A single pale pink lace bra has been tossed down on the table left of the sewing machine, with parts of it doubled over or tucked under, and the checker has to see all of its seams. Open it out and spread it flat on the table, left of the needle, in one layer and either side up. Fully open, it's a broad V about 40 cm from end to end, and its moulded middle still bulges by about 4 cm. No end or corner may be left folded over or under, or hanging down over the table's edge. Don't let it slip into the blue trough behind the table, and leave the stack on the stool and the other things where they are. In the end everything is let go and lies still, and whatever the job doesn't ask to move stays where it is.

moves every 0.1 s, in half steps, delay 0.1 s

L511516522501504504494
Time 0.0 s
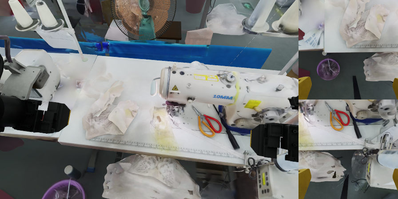C553 R570592291506587549599500488094 L434593309506587549599501486094

L520532547502508510494
L527548562501510512500
L519540541496506509500
L517538539496504511493
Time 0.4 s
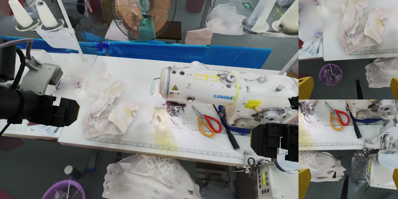C553 R570592291506587549599500488094 L438599317505587549598506479089

L521536551501504512493
L527546562501508514500
L517542543498504511500
L517540541498504511494
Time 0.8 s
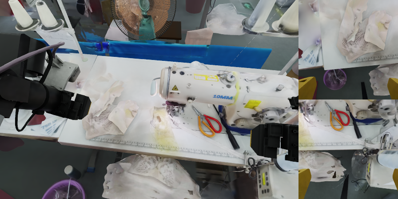C553 R570592291506587549599500488094 L442605326502587549596512475082

L521538551501506512494
L527546562501508514500
L519542543499506513500
L517540541499508513493
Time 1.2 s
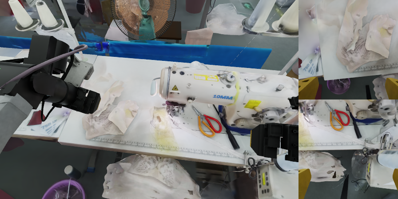C553 R570592291506587549599500488094 L446610334500586550595516472077

L521538551501510514493
L528546564501512516500
L522534546501510514500
L521524549503510514493
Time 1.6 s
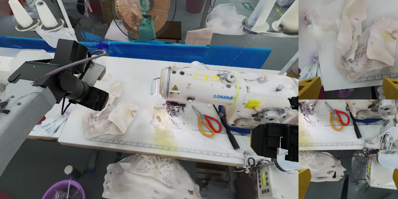C553 R570592291506587549599500488094 L450620343496588548592522467071

L523518559507510515493
L530526573507512515500
L524520554507510513500
L522518555507510513494
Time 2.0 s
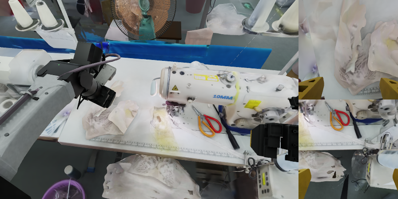C553 R570592291506587549599500488094 L454627351493587548588528462064

L526514562509512512494
L532524575509514514500
L526522554505510513500
L525526552504508509500
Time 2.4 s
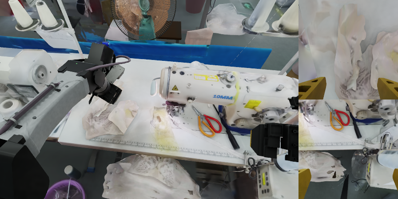C553 R570592291506587549599500488094 L457632359491586550585533458059

L527524560508504507500
L530530565507504505500
L525526548505504503500
L523522542
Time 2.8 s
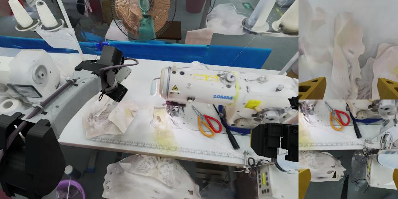C553 R570592291506587549599500488094 L461641367490586550582535456059

L521512542506502501500
L521510542508500500500
L520512535506500501500
L518510529
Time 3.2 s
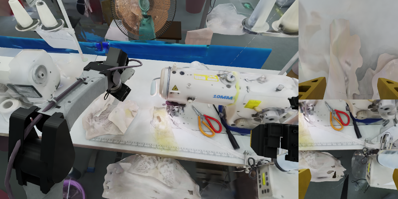C553 R570592291506587549599500488094 L463645371490586550582536455059

L516504527506500501500
L516500527506500499500
L516500525506500499500
L516500525506500499500
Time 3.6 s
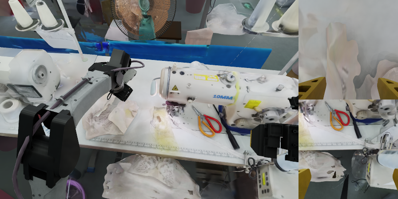C553 R570592291506587549599500488094 L464647373489586550582536455059

L515504523506500499500
L515500521506500499500
L512494518506500499500
L512490516506498499500
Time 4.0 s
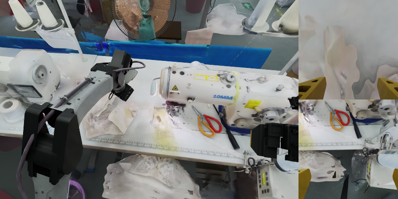C553 R570592291506587549599500488094 L465649375490586550581536455059

L509488514506498499500
L509490514506498499500
L509494512
L508494509
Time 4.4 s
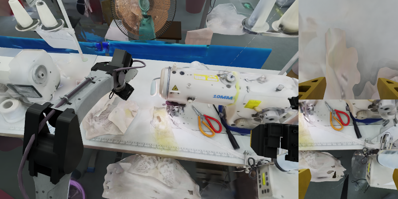C553 R570592291506587549599500488094 L465648376490585552582537456059

L505496505
L501498504
hold
hold
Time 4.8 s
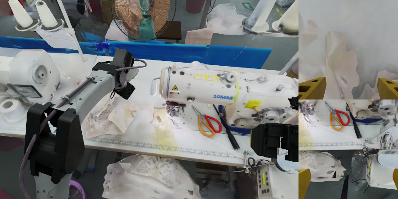C553 R570592291506587549599500488094 L466648377490584553582537457059

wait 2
L494522511
L487544523
L483558526
L483560524
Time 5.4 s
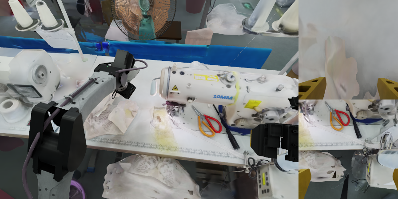C553 R570592291506587549599500488094 L467653380490584554582537457059

L481548527
L483536528
L485528524
L486528519
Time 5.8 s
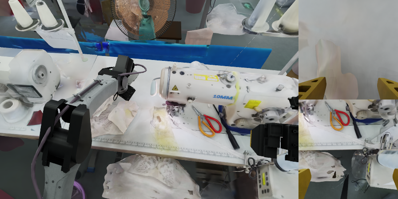C553 R570592291506587549599500488094 L465660384489584554583538458059

L486516511498506500492
L485504505498506500492
L482490504498506498492
L480478504498504498495
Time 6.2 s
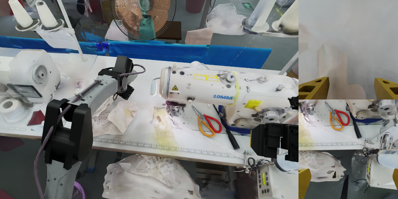C553 R570592291506587549599500488094 L464661386488583554582539458049

L477466505501506494490
L477462507502508489492
L473454508503510483488
L472440512505510476491
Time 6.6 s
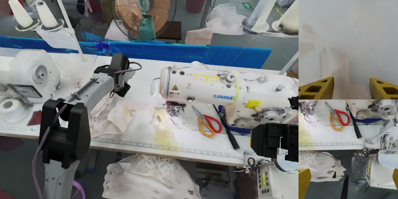C553 R570592291506587549599500488094 L461660387491584554583536458038

L467428517507512468488
L465422520510512461492
L478430513508512470495
L495440503506510480500
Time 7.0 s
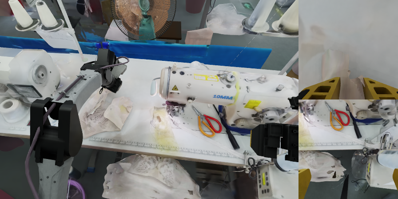C553 R570592291506587549599500488094 L453656391504584555587524458024

L510444498508510488500
L515452495507510492500
L511454494505508495500
L509454494507508496500
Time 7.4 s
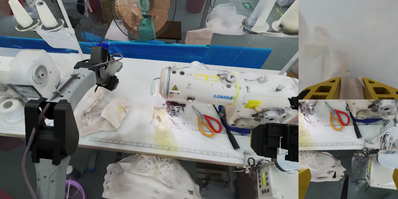C553 R570592291506587549599500488094 L453655391507583555588521457024

L507456494505506497500
L503466495504504499500
L501488496
L499508496
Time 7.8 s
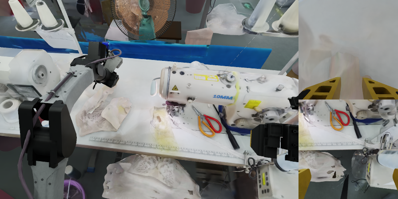C553 R570592291506587549599500488094 L454648391510581558587521455023

L497514497
L497514497
L498512498
L498512498
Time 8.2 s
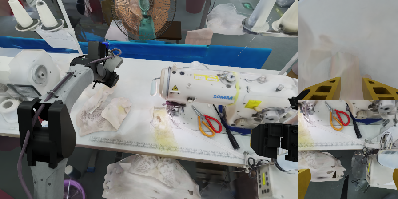C553 R570592291506587549599500488094 L454648391510581558587521455023

L498512498
L498510498
L498510498
L498510498
L498510498
L504522481497496515522
L509532463496492528522
L511530463497492533522
L510502481505492532512
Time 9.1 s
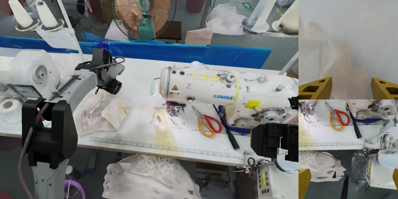C553 R570592291506587549599500488094 L456659384502586550585525454050

L496482511511492522506
L483484528512492516500
L483496536510494510500
L487508544508494509500
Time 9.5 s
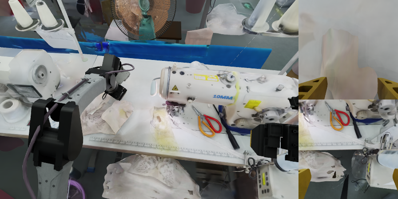C553 R570592291506587549599500488094 L456659385494585552583534456056

L488524541504496507500
L486534532501496506500
L484522522
L482504520
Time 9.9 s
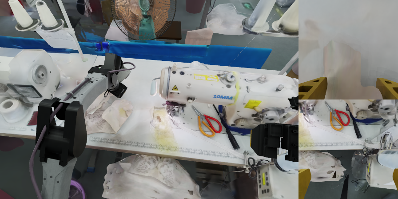C553 R570592291506587549599500488094 L456662389492584553583536456056

L478486521504498501495
L476480520504498501495
L475478518504500501492
L479472519506500499495
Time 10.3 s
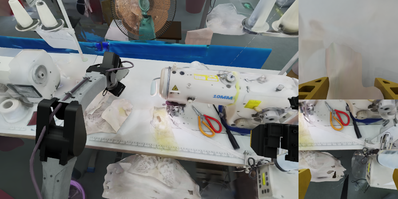C553 R570592291506587549599500488094 L453661390491584553583536457049

L482464520509502492489
L483454524512504487491
L488456521512504489495
L494456520512502491500
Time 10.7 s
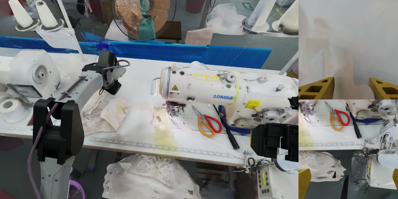C553 R570592291506587549599500488094 L450660390493585553583534456039

L500458518511502494500
L503458516511502496500
L501458516511502496500
L499458516511500496500
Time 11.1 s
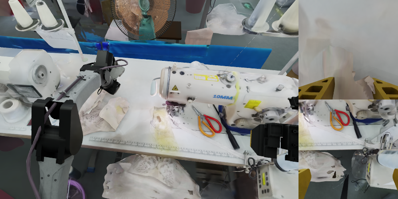C553 R570592291506587549599500488094 L451660391495584554583533456038

L499460515510500498500
L499462515510500498500
L498466511508500498500
L499478506
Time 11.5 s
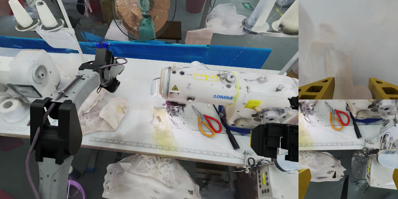C553 R570592291506587549599500488094 L451656392496582556584534457038

L498492502
L500504500
L500508498
L500508498
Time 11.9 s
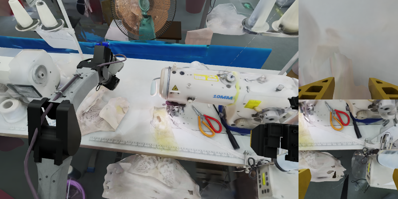C553 R570592291506587549599500488094 L451654393496582558584534457038

L500508498
L500508500
L500508498
L500508500
L500508498
L500506500
L502506498503502497495
L502506498511504496495
L504512489511506494493
L502510481509508492495
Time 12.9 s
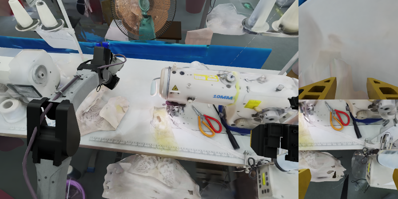C553 R570592291506587549599500488094 L451654395498577564584535459032

L503502483510508492492
L504500483512508491494
L506500482510508492491
L506504482509510492494
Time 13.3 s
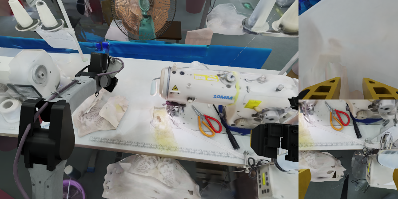C553 R570592291506587549599500488094 L451654394504571571584536460021

L504502483503508493488
L503502483499504496491
L503492485497502495494
L503486485494502491500
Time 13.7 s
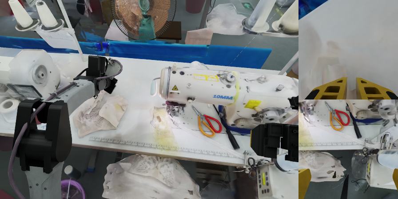C553 R570592291506587549599500488094 L452654394507569572584535458007

L503480483493502487500
L501470487492500483500
L503456493495498478495
L503446497497498476495
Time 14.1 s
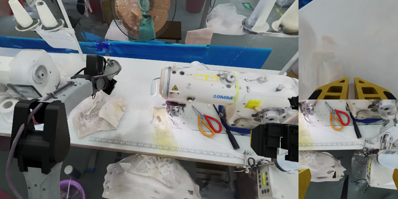C553 R570592291506587549599500488094 L451654391511573567585528455000

L506452499500498482500
L506464501501498487500
L508476498502500491500
L508482498501500494500
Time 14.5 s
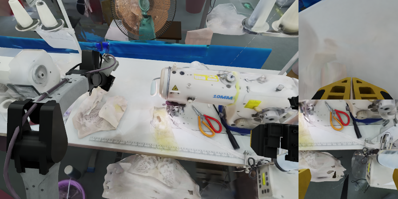C553 R570592291506587549599500488094 L451650392515573567587523456000

L505484497
L503484497
L504484499
L502486500
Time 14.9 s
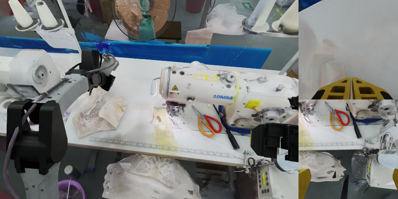C553 R570592291506587549599500488094 L452649391516572567587521456000

L502492500
hold
hold
hold
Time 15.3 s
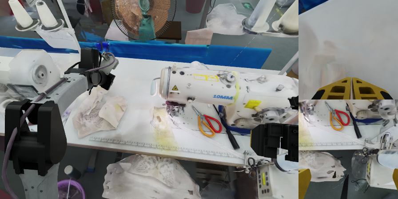C553 R570592291506587549599500488094 L452648391517572567587521456000

L496508491498494509520
L491516479497488517520
L484524471495482524532
L484536463492480528520
L484546463490478531529
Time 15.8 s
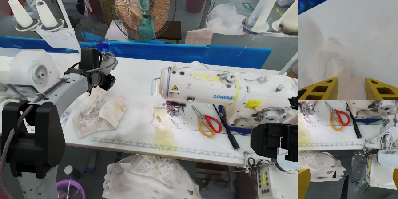C553 R570592291506587549599500488094 L450647389508573568588527461038

L481550461491478533520
L477552478492480528515
L474552493493484524506
L475560509494488518505
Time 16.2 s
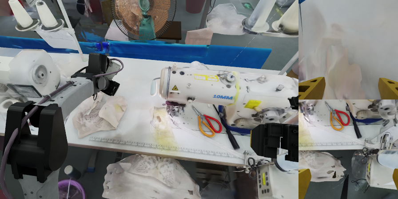C553 R570592291506587549599500488094 L449650386494575566587536467063

L478572521493492514500
L486574519492494512500
L487586515488496511500
L487584515488498511500
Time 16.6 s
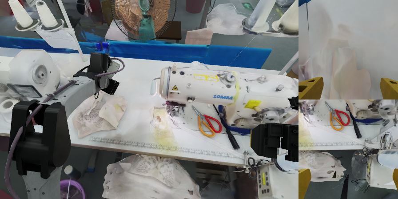C553 R570592291506587549599500488094 L447652389490574567587539470065

L487580515490498510500
L485578507488498511500
L483576506488498511500
L479570507490498510500
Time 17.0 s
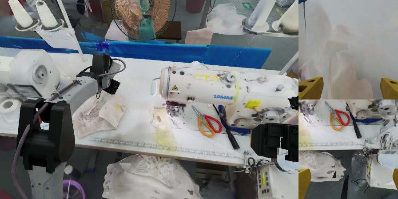C553 R570592291506587549599500488094 L447655392490574567587540470065

L477572507488498511500
L478572503488498511500
L475568499488498511500
L475564497488498509500
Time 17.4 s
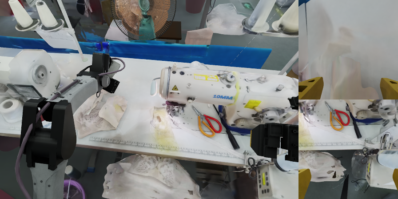C553 R570592291506587549599500488094 L446655394489573567587540470065

L477562497488498509500
L481564496488498509500
L484568493488500509500
L488572492486500509500
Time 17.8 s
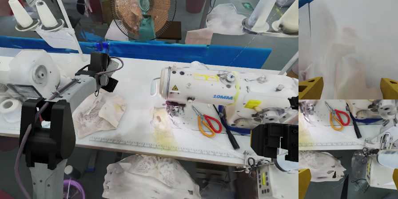C553 R570592291506587549599500488094 L444654395488573567587541471065

L488572492486500509500
L488572492486500509500
L488562490487500507500
L490540492493500506500
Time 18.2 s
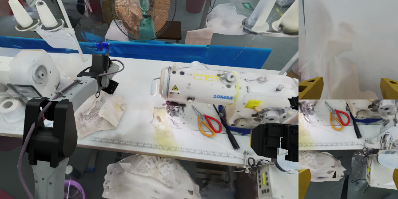C553 R570592291506587549599500488094 L444662394487576564585541469065

L493512497
L497504497
L500504498
L502504498
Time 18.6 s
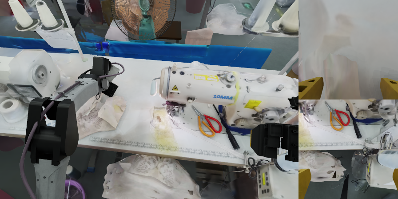C553 R570592291506587549599500488094 L443663394485576563585542468065

L502504498
L501506496
L501506496
L501504496
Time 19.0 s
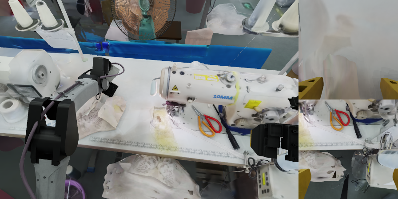C553 R570592291506587549599500488094 L443663394485576564585543469065

L501502496
L501502496
hold
hold
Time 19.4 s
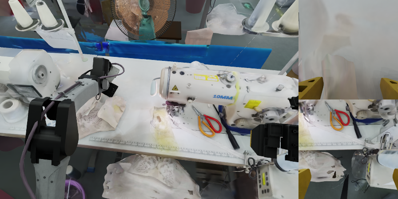C553 R570592291506587549599500488094 L443663394485576563585543468065

hold
hold
L502496502
L502496502
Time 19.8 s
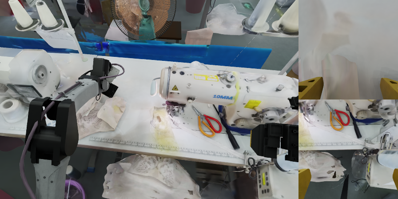C553 R570592291506587549599500488094 L443664393485576563585543468065

L500496502
L500496502
L500496502
L500496502
L497484503
L493470504
L486456509502500498490
L481438516504500499490
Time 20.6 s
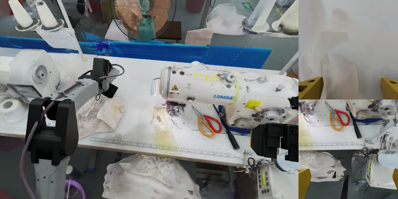C553 R570592291506587549599500488094 L442664392485578561585542467063

L472424524508500498483
L468418531512500499488
L464422534513502495484
L460428535513504493490
